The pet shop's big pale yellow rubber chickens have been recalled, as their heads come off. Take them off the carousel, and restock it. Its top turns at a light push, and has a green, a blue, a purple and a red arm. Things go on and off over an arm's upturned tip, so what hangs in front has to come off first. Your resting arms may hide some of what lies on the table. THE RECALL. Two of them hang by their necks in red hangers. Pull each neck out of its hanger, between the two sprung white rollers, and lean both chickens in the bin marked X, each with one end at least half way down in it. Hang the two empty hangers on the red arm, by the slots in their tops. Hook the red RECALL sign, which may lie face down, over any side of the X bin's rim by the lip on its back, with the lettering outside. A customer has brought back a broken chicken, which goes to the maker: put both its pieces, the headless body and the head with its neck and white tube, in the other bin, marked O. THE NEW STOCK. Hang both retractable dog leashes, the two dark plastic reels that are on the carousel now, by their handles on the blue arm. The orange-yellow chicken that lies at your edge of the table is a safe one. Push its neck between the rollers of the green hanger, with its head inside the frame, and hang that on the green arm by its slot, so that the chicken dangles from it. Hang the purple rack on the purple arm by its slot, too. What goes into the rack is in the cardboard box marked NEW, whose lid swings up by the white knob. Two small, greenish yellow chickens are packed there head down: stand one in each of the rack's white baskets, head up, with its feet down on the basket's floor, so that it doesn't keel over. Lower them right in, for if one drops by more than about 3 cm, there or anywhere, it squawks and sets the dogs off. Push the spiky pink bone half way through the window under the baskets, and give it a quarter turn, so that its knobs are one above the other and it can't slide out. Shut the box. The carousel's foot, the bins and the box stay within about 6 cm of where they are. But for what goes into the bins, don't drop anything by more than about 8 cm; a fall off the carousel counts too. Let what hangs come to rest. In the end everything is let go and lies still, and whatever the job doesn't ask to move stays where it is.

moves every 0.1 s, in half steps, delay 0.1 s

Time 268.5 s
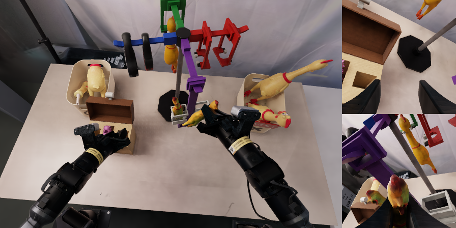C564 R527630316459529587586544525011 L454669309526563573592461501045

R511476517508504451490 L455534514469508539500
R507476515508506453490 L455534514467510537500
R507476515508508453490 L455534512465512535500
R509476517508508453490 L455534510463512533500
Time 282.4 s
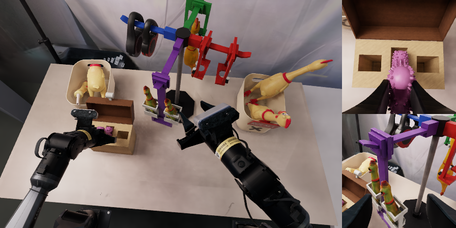C564 R514622307453536580585497552059 L436674309504587550600500490025

R506520502502476502500 L514468479539520505490
R506522502502476502500 L518478480541526509490
R506522504502478504500 L522490480539530511490
R506520505502478504500 L525496482539532513490
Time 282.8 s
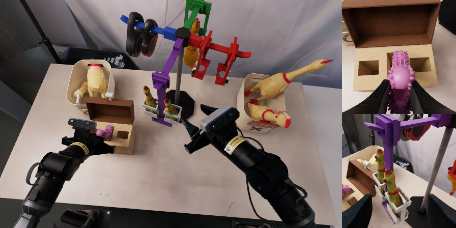C564 R515628307443538572577496563059 L439671304509576564598506479025

R509524509502478504500 L527498482539534513490
R511532509500476502500 L529496482539534513490
R511548511498470500500 L531496481539534513490
R509560515496466500500 L531496481539534511490
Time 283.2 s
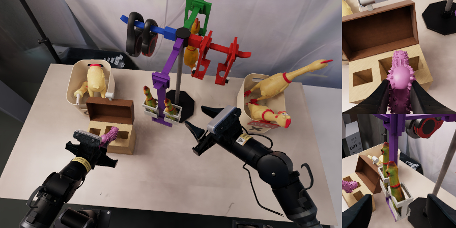C564 R518632308433538564568496573059 L443672300517564575592518464025

R506572520496462500500 L531496481539534511490
R504578524496462500500 L532494479539534509490
R500580530496464502500 L535494481537534509490
R497580534496468502500 L535494483535532509490
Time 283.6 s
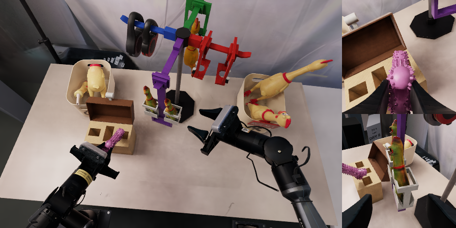C564 R519645311422541548552497586059 L446673296527551582583531453025

R496562530498476504500 L529492488529526506490
R490562531498480504500 L531494489529526506490
R489564537498482504500 L535494489528528504490
R489552533498486504500 L533494489524524504490
